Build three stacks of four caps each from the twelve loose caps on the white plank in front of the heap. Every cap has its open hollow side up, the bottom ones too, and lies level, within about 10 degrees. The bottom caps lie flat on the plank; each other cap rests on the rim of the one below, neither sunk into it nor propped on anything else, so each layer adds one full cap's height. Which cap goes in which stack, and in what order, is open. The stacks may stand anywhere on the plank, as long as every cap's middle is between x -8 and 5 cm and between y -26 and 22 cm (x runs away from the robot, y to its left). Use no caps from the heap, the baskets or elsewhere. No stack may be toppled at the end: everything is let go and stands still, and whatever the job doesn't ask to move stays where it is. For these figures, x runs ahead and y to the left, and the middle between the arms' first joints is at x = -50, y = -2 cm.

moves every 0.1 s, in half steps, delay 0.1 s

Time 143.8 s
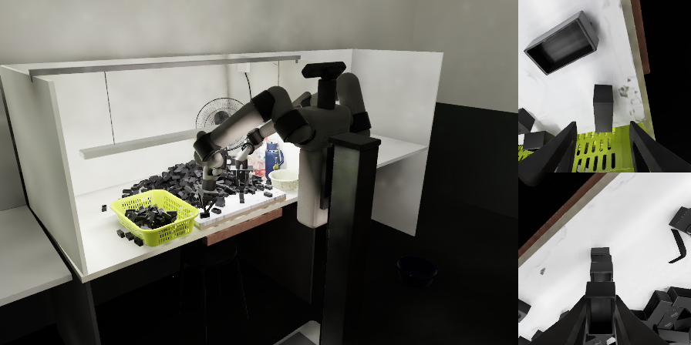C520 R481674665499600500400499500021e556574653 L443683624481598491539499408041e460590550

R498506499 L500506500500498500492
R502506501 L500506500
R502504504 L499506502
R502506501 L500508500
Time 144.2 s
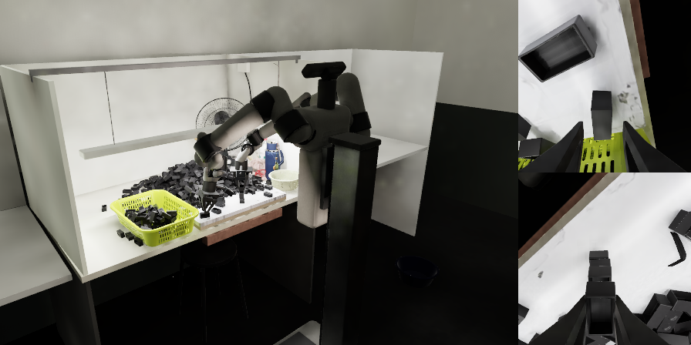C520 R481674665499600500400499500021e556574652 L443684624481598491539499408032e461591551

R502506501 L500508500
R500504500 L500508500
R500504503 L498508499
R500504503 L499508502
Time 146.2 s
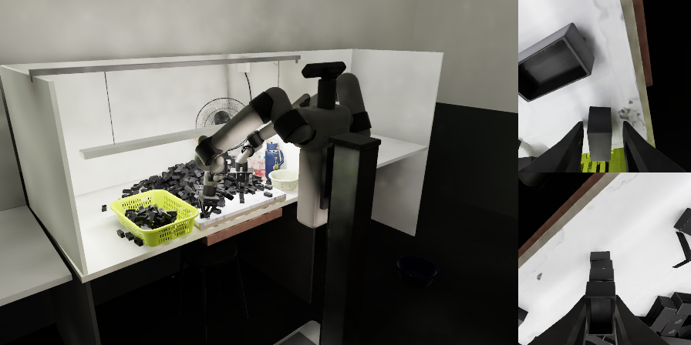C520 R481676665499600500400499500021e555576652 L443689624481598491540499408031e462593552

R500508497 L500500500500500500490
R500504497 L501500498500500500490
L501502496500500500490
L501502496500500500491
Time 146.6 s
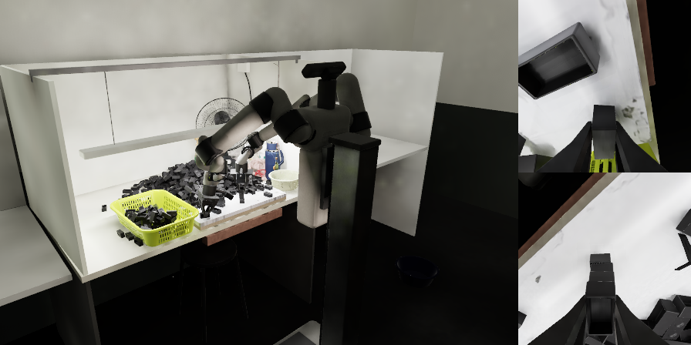C520 R481678665499600500400499500021e555576652 L443688624481598491539500408017e462593552

L503502497498500499492
L503500497498500499493
L503502497498500499495
L502502494498500499495
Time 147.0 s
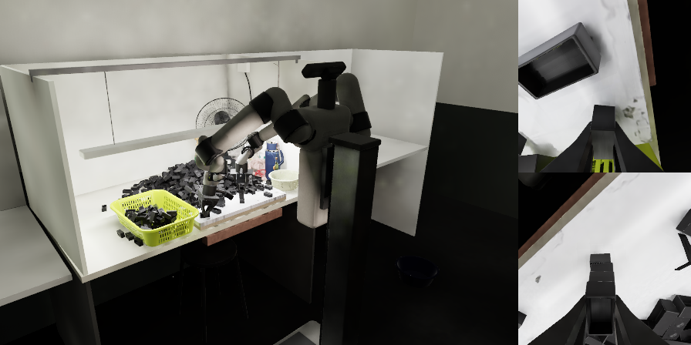C520 R481678665499600500400499500021e555576652 L443688624481598492539500408015e462593552

L501502496498500499505
L501502496
L501502496
L501502496
R500500500500498500537 L501502496
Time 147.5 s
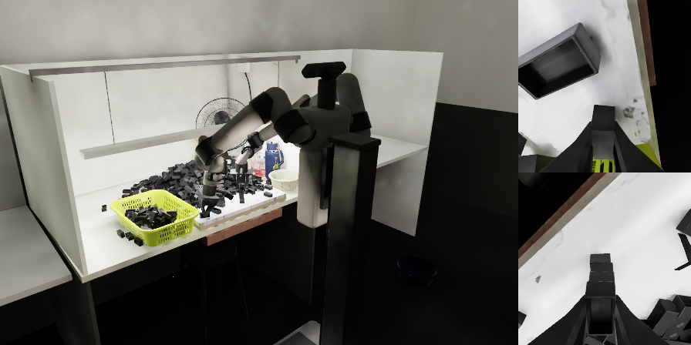C520 R481678665499600500400499500021e555576652 L443688624481598492539500408015e462593552

R500500500500498500537 L501500496
R499500502501500498525 L501500496
R499500502500500500506 L502502494
L501502496
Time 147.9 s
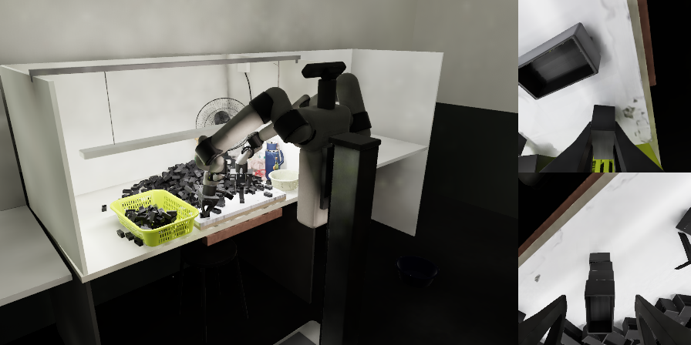C520 R481678665499600501400499500056e555576652 L443688624481598492539500408015e461593552

L501502496
L501502496
R505496504 L499498492
R506494508 L496494489
R505468504 L498468490
R503442503 L498444490
R502440504493506512500 L506432502503488490500
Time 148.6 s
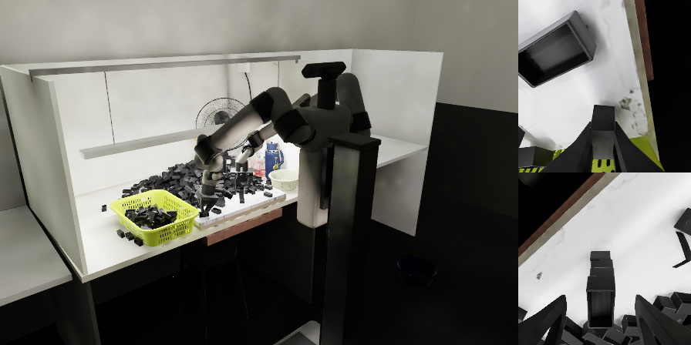C520 R481674665498600500400498499056e557575653 L442685624481598492539500408015e461592550

R506458499485510524500 L514440502507474480500
R515478504485512521500 L514456499505474481500
R515484504487510515500 L514470499503482487500
R507486495489506517500 L520476501502486486500
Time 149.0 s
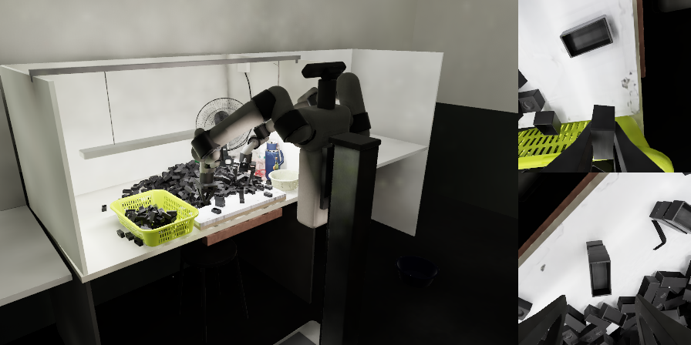C520 R483667667486599494401486506056e564569656 L444674626491599496551501414015e459586548

R502482491489506517500 L520474504504486485500
R502488491492504509500 L511482499502490491500
R505490497492506509500 L513486497501490490500
R505486494488506514500 L519482503502486486500
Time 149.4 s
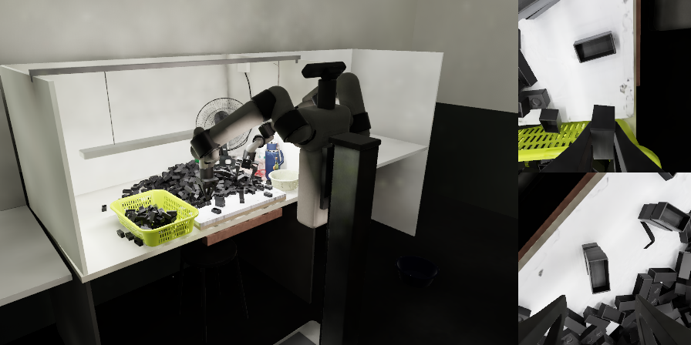C520 R483664666476597490403477510056e570568657 L446670627498600499557500418015e459586547

R508486494487506515500 L520476507503484487500
R510486498490508515500 L522476505503486487500
R505492494492504509500 L520488498501492490500
R504490493491504511500 L516488500501490490500
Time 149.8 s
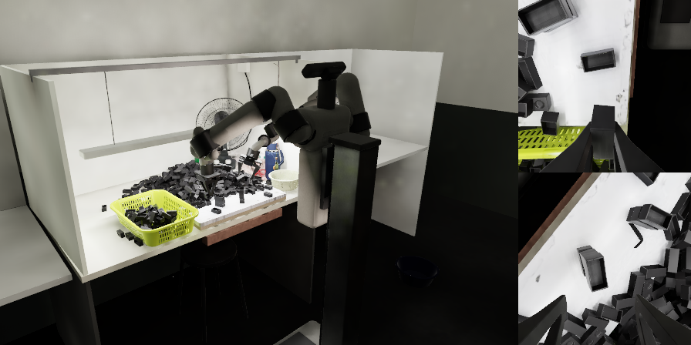C520 R484662666466593485406468515056e575568658 L448666630505600502565499424015e459585546

R505488491488506514500 L522484502502486486500
R509486495487506515500 L522476508504486485500
R510486498489506517500 L525476508504486485500
R505490497492506509500 L517488501501490490500
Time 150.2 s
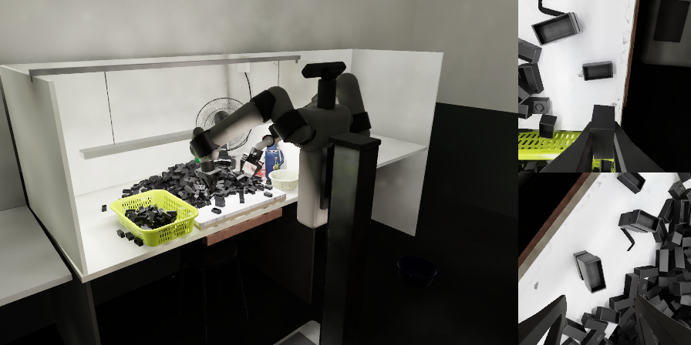C520 R485660666457588481410460519056e579568659 L451662632512599506571495430015e458586546

R506492492491506508500 L517490501502492491500
R505488491488506514500 L522484505503488487500
R508486491489506517500 L524478512506486487500
R511488499490508515500 L521478512505486488500
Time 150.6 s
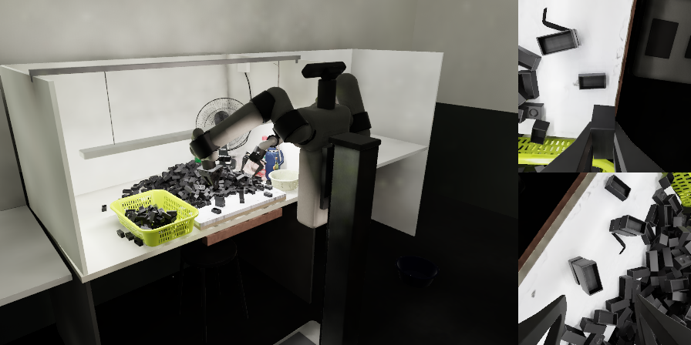C520 R486658665449583478415454525056e583568659 L454659633519598510576492435015e458587546

R505490494492504509500 L519488505502492491500
R505490494491504511500 L518488507503492490500
R505484491488504514500 L524484512505488488500
R511486493487506515500 L527478515506486487500
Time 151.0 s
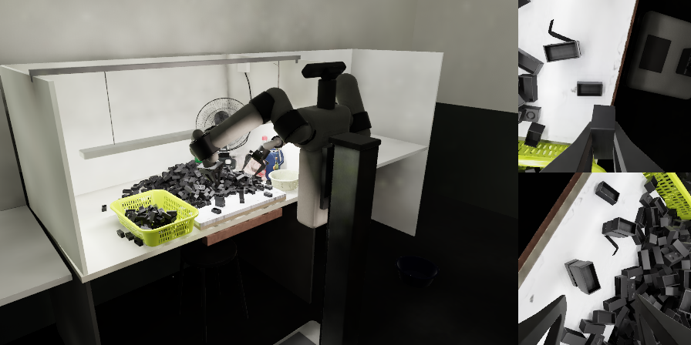C520 R488656665441577476420448529056e587569659 L456656635523596514581489442015e458588546

R510486498487508515500 L531480516506486487500
R504490495491504511500 L522488508503492490500
R502490494492504509500 L524490509503494490500
R504484493490506515500 L527484512505490488500
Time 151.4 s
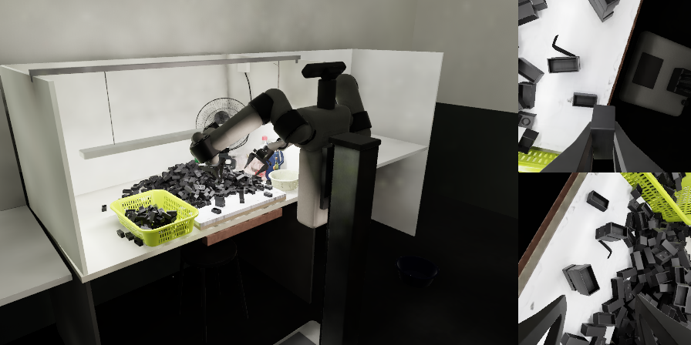C520 R490654665434571474425443535056e591570659 L459653637528594519584485449015e458590546

R508484494489506517500 L530480517506486487500
R511488496487508515500 L531480516506488487500
R505490497492506509500 L522490508503494490500
R504488495492504509500 L524490509503492490500
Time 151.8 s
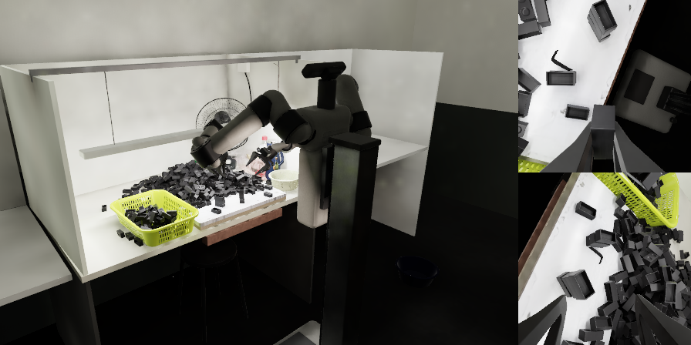C520 R491652664426562473433439541056e594571659 L462649640533591526588481455015e459593546

R505484494490504515500 L525486513505488488500
R509486495489506517500 L531482516506488487500
R509488495487508515500 L534482515504488485500
R504490495492504509500 L525490508503494490500
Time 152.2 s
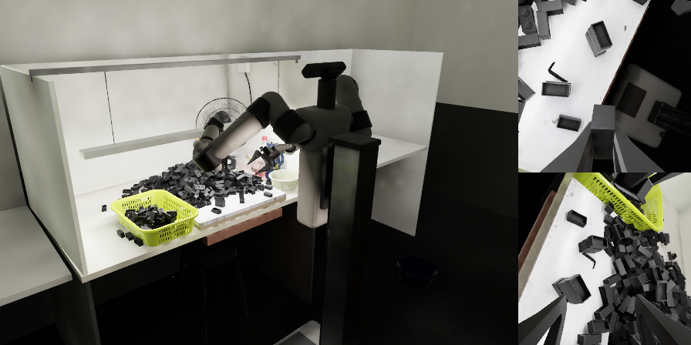C520 R493649664420553472440435547056e597572659 L465646643536588532590476463015e460598547

R504488495491504511500 L525490510503494490500
R504482495490506515500 L525486513505488488500
R509486495489506517500 L532482518506488487500
R509486495489506517500 L537484518506490484500
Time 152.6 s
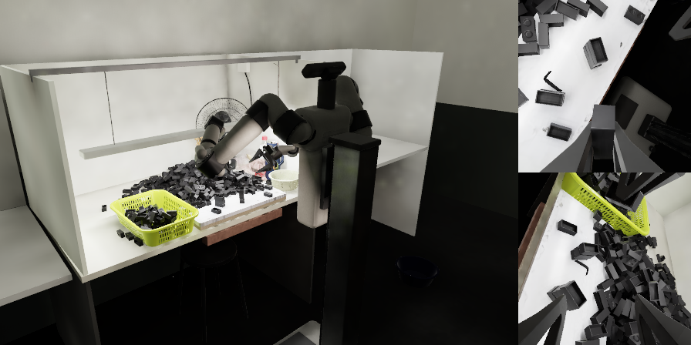C520 R494647663415544472448432552056e599573659 L468644646538584538591472470015e462603548

R504490498492504509500 L526492509503494490500
R505490497492504509500 L525492510505494491500
R502482494491504514500 L527488515505490488500
R505484494490506515500 L532488518506488487500e518530515
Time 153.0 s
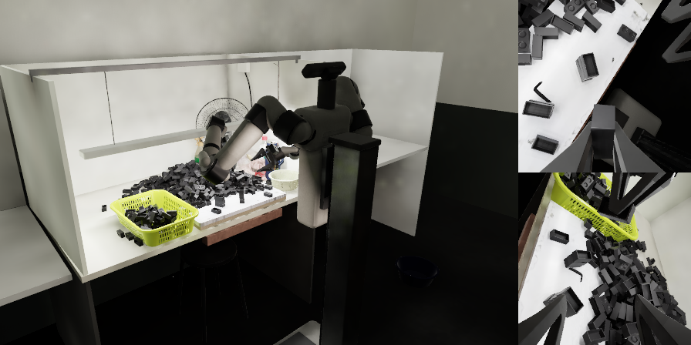C520 R495645663411536473455431557056e600575658 L471642649541580543591467476015e465609551

R505486494491506514500e518520497 L533488517506490487500e518528515
R504488493491504511500e518518497 L522492511503492490500
R502496491492504509500 L518498510502494491500
R498498493492504509500 L524498512502494491500
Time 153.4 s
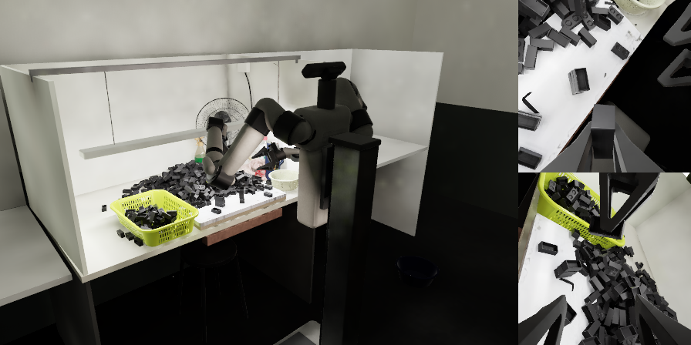C520 R495642662407526475464431563056e603578658 L475641652542576549590461482015e469616553

R494494492494502511500 L521498512504494493500
R494492495495502509500 L522498511505494491500
R494494495496502507500e511524496 L519498508504494493500
R492496494495502506500e514528496 L516500506502496494500
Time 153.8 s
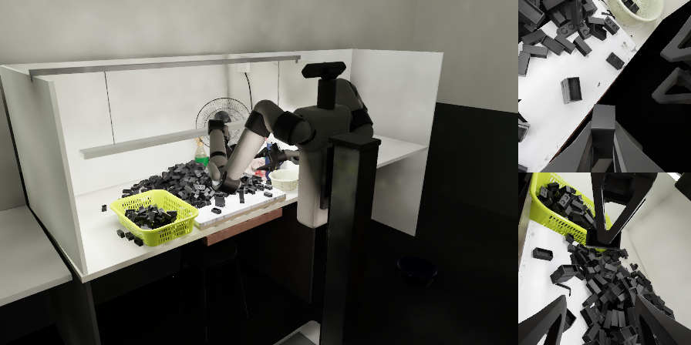C520 R495642662405519477470431566056e603581658 L478641654543573554589458486015e473621556

R497502487493500505500 L515500507502498494500
R502510491496500502500 L512500505502496494500
R500504497497502503500 L512498505502496494500
R494496498 L512502502
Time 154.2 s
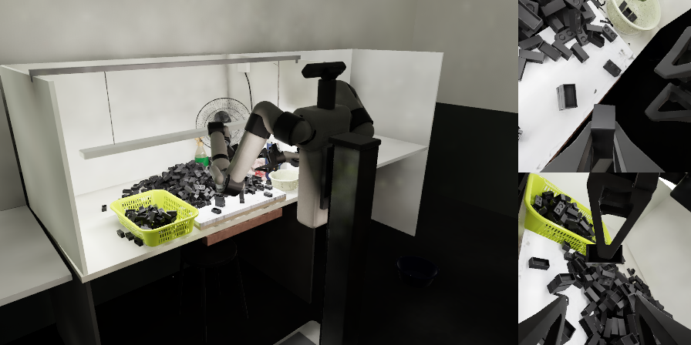C520 R494641661404515477473432568056e604585657 L479641656543570557589456488015e476623557

R493498496e508518496 L512504502
R491500498e508520496 L510506503
R493506489 L510506503e490488497
R494512492 L510508503e485486496
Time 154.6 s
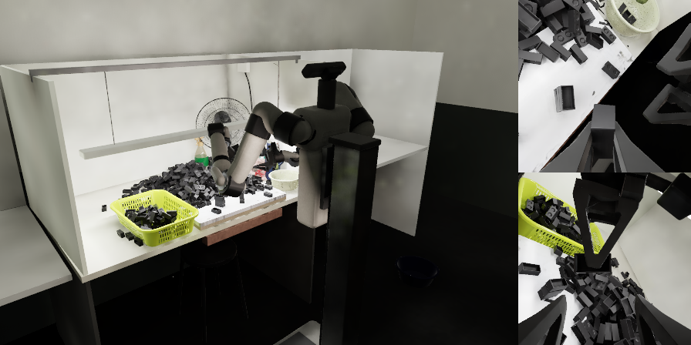C520 R492640661403511477476431569057e605587657 L480642657543569558588454489015e477624557

R491508492 L507508501
R491506495 L505506504
R489506494e505518497 L512506505
R491504495e507518495 L510506503e485484496
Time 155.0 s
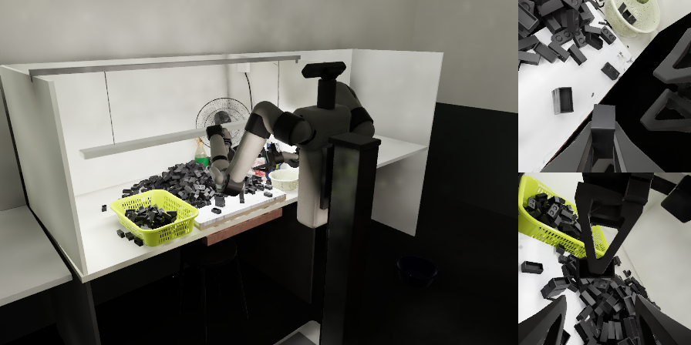C520 R491641661403512478475432569057e605588657 L481643658544569557588454489015e475623557

R498506490 L507502501e484482494
R499508492 L501502496
R499506494
R499504494
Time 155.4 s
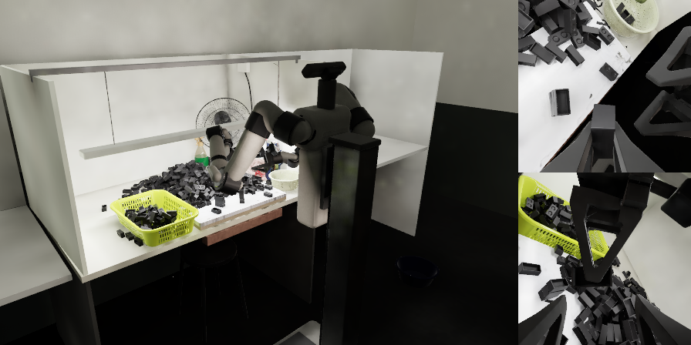C520 R490641661403512478476432569057e605590656 L482644658544569557588454489015e474621556

R499504494
R499504494
R499504494
R499504494
R500502497
hold
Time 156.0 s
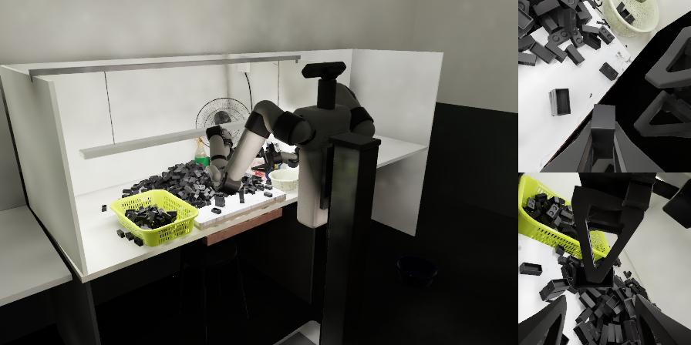C520 R490641660403512477475432569057e605590656 L482644658544569557588454488015e474621556

hold
hold
R485506493
R475512487
R472512484
